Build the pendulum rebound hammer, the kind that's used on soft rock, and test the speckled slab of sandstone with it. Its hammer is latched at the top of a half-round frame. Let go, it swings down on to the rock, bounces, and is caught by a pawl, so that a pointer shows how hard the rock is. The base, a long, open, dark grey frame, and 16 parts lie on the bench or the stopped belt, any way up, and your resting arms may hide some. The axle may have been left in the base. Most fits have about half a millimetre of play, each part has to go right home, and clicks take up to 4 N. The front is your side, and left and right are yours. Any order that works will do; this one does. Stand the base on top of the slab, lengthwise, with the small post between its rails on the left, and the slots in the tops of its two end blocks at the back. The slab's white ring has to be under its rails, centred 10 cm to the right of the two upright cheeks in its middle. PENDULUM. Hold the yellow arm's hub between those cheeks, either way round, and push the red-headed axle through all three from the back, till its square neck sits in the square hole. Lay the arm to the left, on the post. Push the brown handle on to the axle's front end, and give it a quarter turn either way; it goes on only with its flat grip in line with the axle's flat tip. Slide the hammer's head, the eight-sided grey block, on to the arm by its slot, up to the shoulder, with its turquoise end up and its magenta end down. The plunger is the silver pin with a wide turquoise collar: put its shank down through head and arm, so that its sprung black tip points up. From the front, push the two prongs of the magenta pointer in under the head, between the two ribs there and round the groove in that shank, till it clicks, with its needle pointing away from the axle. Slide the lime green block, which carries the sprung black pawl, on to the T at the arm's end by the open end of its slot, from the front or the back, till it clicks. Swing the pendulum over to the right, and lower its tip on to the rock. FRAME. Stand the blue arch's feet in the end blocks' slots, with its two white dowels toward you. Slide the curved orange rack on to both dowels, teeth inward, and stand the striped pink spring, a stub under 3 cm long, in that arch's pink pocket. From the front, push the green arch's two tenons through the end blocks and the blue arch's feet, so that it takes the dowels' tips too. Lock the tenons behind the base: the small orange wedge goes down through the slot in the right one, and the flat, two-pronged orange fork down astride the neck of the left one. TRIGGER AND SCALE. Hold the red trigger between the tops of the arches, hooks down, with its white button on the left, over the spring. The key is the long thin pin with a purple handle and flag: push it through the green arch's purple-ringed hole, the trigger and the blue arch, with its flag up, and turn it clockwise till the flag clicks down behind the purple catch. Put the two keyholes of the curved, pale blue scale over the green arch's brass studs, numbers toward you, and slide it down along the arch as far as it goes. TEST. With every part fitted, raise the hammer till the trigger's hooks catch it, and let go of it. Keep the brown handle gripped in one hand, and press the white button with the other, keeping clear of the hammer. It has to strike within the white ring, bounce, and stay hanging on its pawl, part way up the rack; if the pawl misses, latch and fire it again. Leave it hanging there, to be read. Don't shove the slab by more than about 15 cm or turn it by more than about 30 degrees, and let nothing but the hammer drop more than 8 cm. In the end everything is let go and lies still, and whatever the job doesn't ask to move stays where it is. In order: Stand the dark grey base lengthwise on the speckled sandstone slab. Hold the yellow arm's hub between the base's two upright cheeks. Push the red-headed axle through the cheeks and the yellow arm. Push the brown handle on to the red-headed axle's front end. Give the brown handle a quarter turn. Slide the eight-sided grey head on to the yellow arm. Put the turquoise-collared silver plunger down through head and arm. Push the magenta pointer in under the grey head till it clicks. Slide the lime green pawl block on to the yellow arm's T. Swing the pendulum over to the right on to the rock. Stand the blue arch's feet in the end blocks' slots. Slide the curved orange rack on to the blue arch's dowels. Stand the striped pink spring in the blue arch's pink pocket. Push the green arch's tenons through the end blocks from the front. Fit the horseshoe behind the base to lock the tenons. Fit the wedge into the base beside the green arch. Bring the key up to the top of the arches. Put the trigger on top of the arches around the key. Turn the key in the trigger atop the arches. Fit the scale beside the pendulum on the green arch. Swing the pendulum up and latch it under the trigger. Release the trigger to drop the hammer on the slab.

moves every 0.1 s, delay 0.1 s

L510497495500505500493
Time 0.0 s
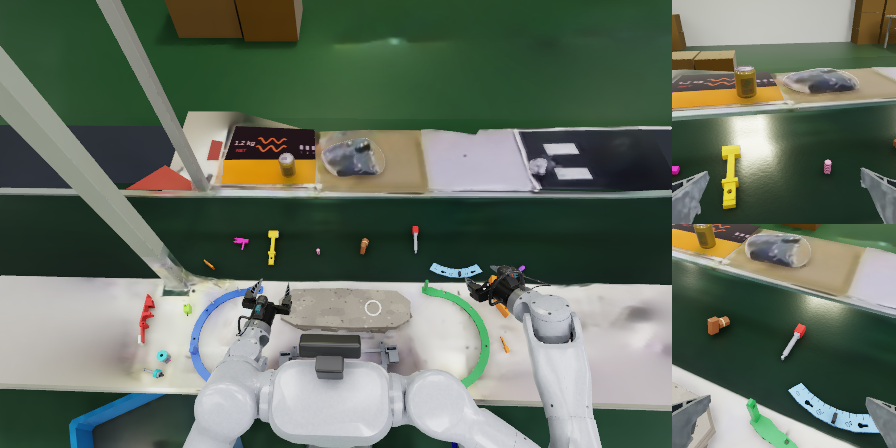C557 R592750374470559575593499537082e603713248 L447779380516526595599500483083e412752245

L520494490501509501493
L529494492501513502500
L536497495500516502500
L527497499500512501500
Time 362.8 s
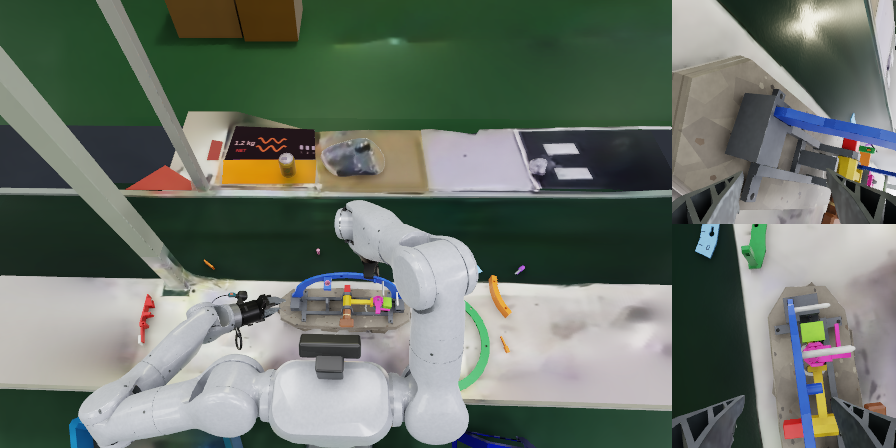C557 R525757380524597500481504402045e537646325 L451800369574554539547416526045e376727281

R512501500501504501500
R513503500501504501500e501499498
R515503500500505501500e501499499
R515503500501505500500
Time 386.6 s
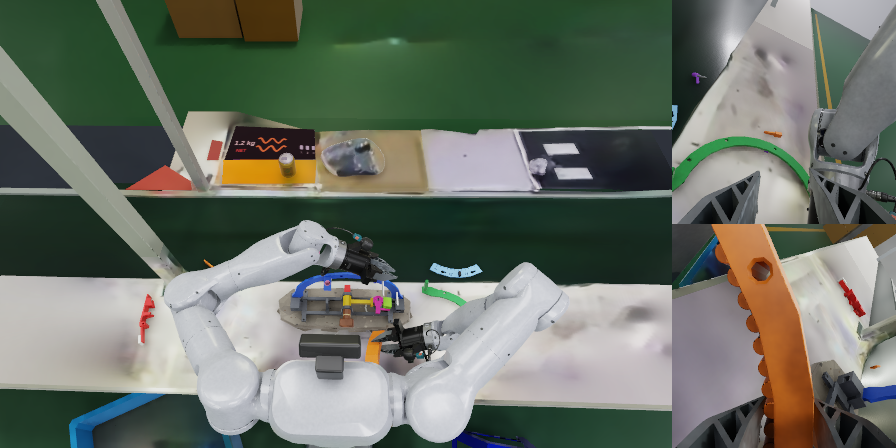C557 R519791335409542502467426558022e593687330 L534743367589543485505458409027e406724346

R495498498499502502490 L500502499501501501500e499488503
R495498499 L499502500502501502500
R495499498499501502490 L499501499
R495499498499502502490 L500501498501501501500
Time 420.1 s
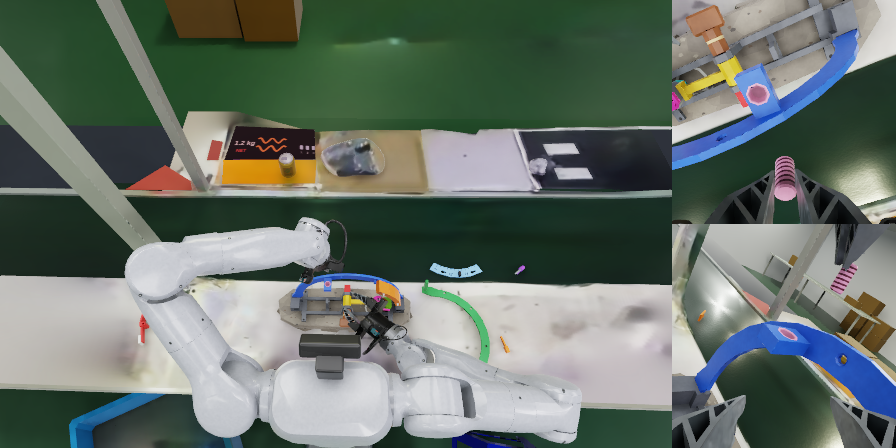C557 R501769363432514572559451564044e609729285 L486751380511596525409499542011e412662335

L502504489500502500490
L501504490
L501503492500502500490
L501502493
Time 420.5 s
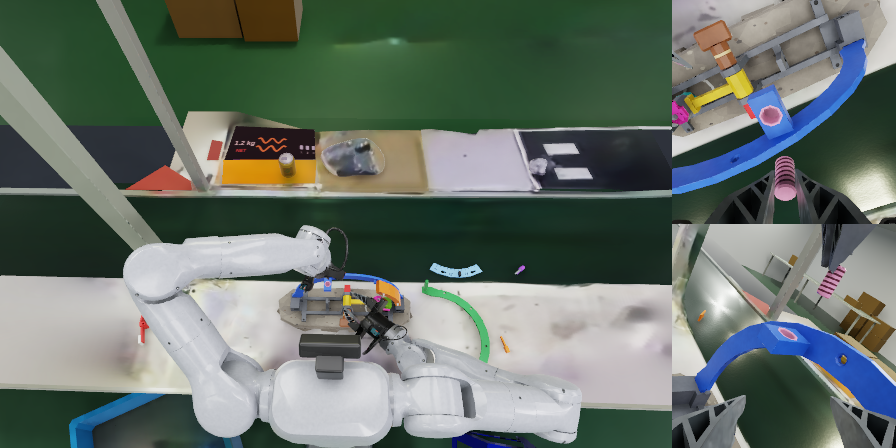C557 R501769363432514572559451564044e609729285 L486753376511596525410499544011e411662335

L501503495
L501505497501501500490
L501506497
L500506496
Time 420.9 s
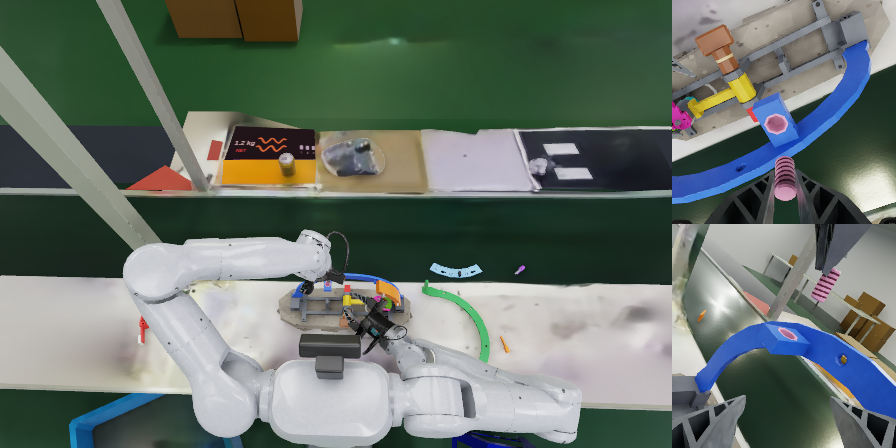C557 R501769363432514572559451564044e609729285 L487754374512596526411499545011e411662335

L500506497
L500506497500501500490
L500506496
L500506496
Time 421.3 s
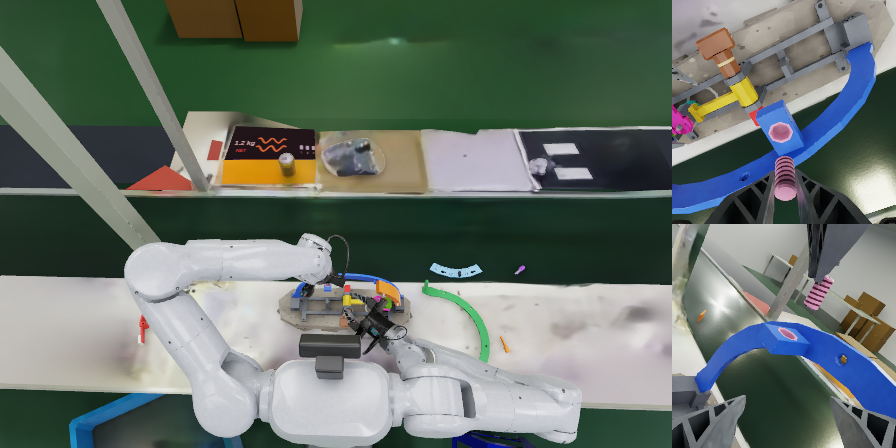C557 R501769363432514572559451564044e609729285 L487756373512596526411499546011e411663335

L500506497
L500506497
L500506497499501500490
L500506497
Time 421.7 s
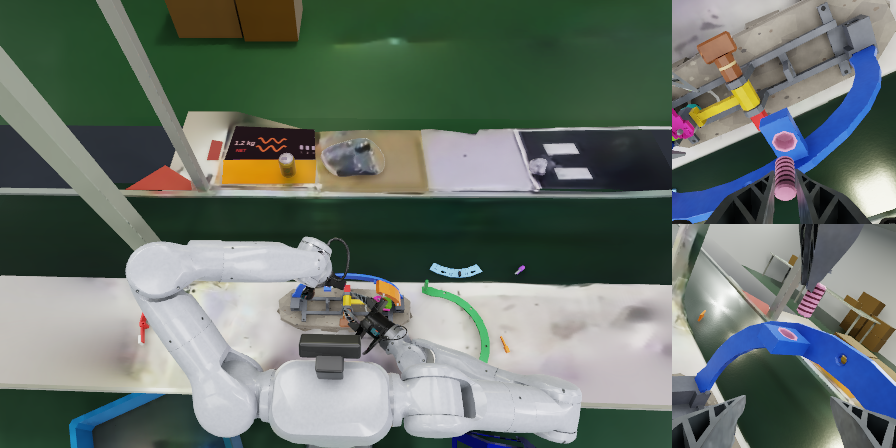C557 R501769363432514572559451564044e609729285 L487757372512596525411499546011e411664336

L499506497
L499504498
L499502499
hold
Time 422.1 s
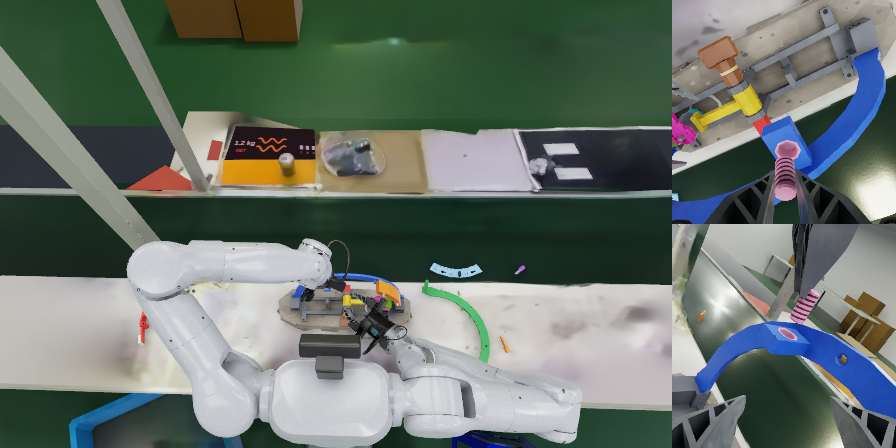C557 R501769363432514572559451564044e609729285 L487758372512596525412499547011e411664337

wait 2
L500503500500501501490
L500506501499501501490
L500507501498500501490
L500506501498499502490
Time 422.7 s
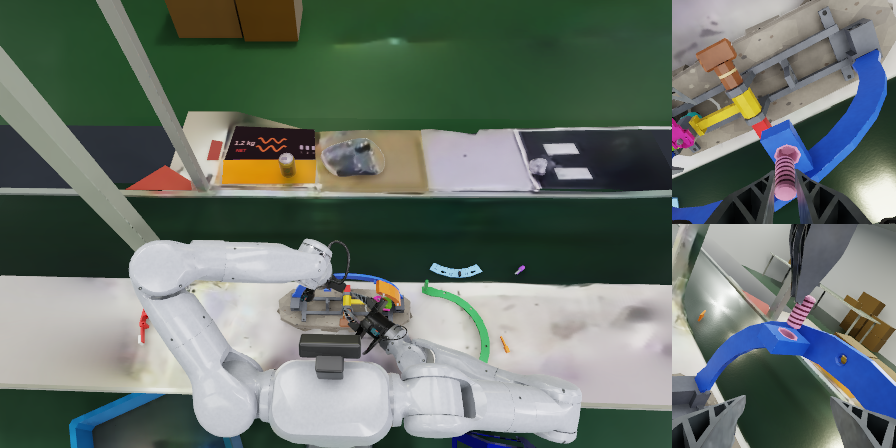C557 R501769363432514572559451564044e609729285 L487760372512596524412499547011e412665337

L501504500
hold
hold
hold
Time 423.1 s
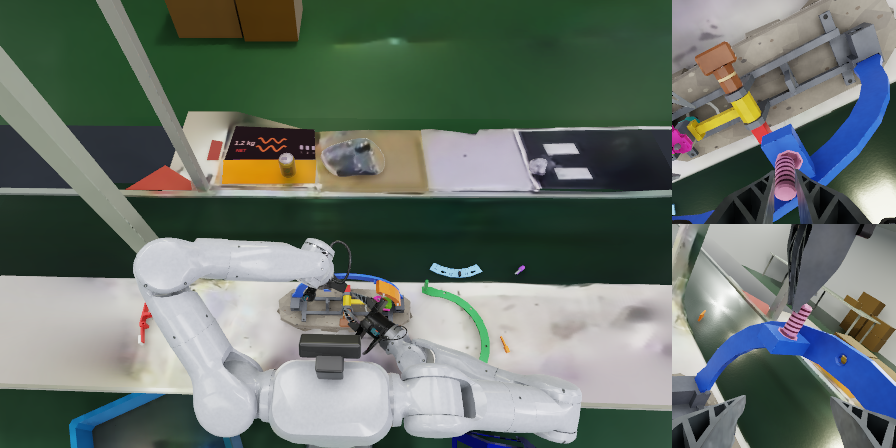C557 R501769363432514572559451564044e609729285 L487761372510597523412498547011e413665338

hold
hold
hold
hold
L500500500501501500490
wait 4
